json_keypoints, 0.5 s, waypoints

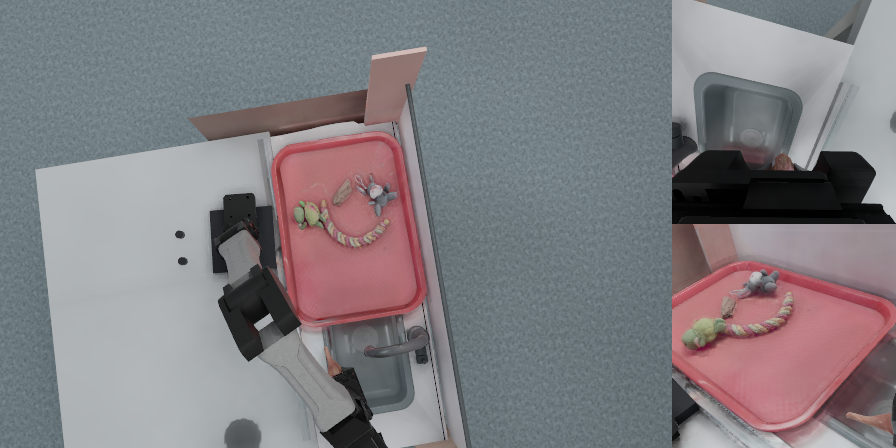R 182 -298 59, -1 -1 -100, -96 -29 1, 30. Camera 203 -109 1168, 0 11 -99, 100 -8 0
{"arm": {"points": [182.9, -296.5, 179.3, 205.7, -291.1, 59.0, 158.1, -305.5, 59.6]}}

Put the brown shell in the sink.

{"arm": {"points": [237.1, -290.9, 90.0, 245.5, -293.7, -30.1, 225.5, -294.8, -29.8]}}
